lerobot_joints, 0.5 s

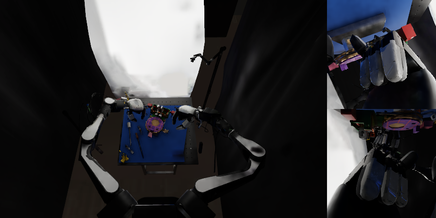R joints -21 -50 69 104 -34 -129, 396 -99 168, -53 82 -19, -85 -53 6, 22, tips 47 98 66, 49 50 71, 27 75 4, 40 74 -11, 54 71 -26. L joints 21 -81 117 94 -63 -31, 495 134 64, -66 -35 -67, 42 -90 5, 30, tips 30 -103 72, 29 -48 75, 13 -73 13, 26 -76 -3, 41 -77 -15. Camera -139 -24 1206, 53 0 -85, 0 -100 0
{"right_j1.pos": -20.7, "right_j2.pos": -50.2, "right_j3.pos": 68.9, "right_j4.pos": 103.9, "right_j5.pos": -33.7, "right_j6.pos": -128.7, "right_grip.pos": 22, "right_thumb_x.pos": 46.9, "right_thumb_y.pos": 98.1, "right_thumb_z.pos": 65.6, "right_index_x.pos": 49.0, "right_index_y.pos": 49.8, "right_index_z.pos": 70.8, "right_middle_x.pos": 27.2, "right_middle_y.pos": 74.8, "right_middle_z.pos": 3.5, "right_ring_x.pos": 40.2, "right_ring_y.pos": 74.4, "right_ring_z.pos": -10.9, "right_little_x.pos": 53.9, "right_little_y.pos": 71.0, "right_little_z.pos": -25.8, "left_j1.pos": 21.0, "left_j2.pos": -81.0, "left_j3.pos": 117.4, "left_j4.pos": 94.1, "left_j5.pos": -62.6, "left_j6.pos": -30.7, "left_grip.pos": 32, "left_thumb_x.pos": 29.5, "left_thumb_y.pos": -103.1, "left_thumb_z.pos": 71.8, "left_index_x.pos": 28.5, "left_index_y.pos": -48.5, "left_index_z.pos": 74.6, "left_middle_x.pos": 13.2, "left_middle_y.pos": -72.9, "left_middle_z.pos": 13.5, "left_ring_x.pos": 26.3, "left_ring_y.pos": -76.2, "left_ring_z.pos": -2.5, "left_little_x.pos": 41.4, "left_little_y.pos": -76.9, "left_little_z.pos": -14.5}

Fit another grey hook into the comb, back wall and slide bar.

{"right_j1.pos": -20.7, "right_j2.pos": -50.2, "right_j3.pos": 68.9, "right_j4.pos": 103.9, "right_j5.pos": -33.7, "right_j6.pos": -128.7, "right_grip.pos": 28, "right_thumb_x.pos": 46.9, "right_thumb_y.pos": 97.3, "right_thumb_z.pos": 65.4, "right_index_x.pos": 49.0, "right_index_y.pos": 50.6, "right_index_z.pos": 70.5, "right_middle_x.pos": 27.2, "right_middle_y.pos": 74.8, "right_middle_z.pos": 3.5, "right_ring_x.pos": 40.2, "right_ring_y.pos": 74.4, "right_ring_z.pos": -10.9, "right_little_x.pos": 53.9, "right_little_y.pos": 71.0, "right_little_z.pos": -25.8, "left_j1.pos": 24.1, "left_j2.pos": -80.7, "left_j3.pos": 116.8, "left_j4.pos": 93.0, "left_j5.pos": -63.3, "left_j6.pos": -29.8, "left_grip.pos": 29, "left_thumb_x.pos": 29.4, "left_thumb_y.pos": -103.8, "left_thumb_z.pos": 72.0, "left_index_x.pos": 28.5, "left_index_y.pos": -48.9, "left_index_z.pos": 74.5, "left_middle_x.pos": 13.2, "left_middle_y.pos": -72.9, "left_middle_z.pos": 13.4, "left_ring_x.pos": 26.3, "left_ring_y.pos": -76.2, "left_ring_z.pos": -2.5, "left_little_x.pos": 41.4, "left_little_y.pos": -76.9, "left_little_z.pos": -14.5}
